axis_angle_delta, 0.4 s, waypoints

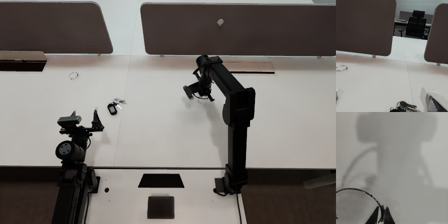R 440 -202 50, 8 2 -100, 92 39 8, 4. L 242 311 196, 100 4 5, 4 -99 10, 86. Camera -135 -25 864, 50 0 -87, 0 -100 1

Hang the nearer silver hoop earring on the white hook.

right position: 2.9 -2.7 6.1; rotation: 0.29 -0.41 -0.87 38.3; gripper: 0.0
left position: 0.0 0.0 0.0
